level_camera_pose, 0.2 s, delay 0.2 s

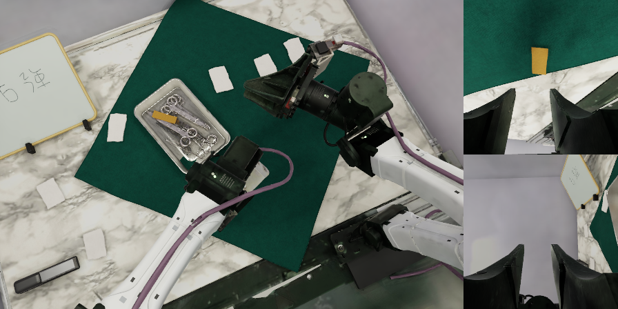R 41 525 249, -87 2 48, 1 100 -1, 34. L -47 695 31, -1 100 1, 71 1 -71, 45. Camera 774, 0 97 22, 100 0 0
R510631312413502548501600499034 L488674258499600501571501429045

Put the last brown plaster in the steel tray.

L489680255499600498569500428045
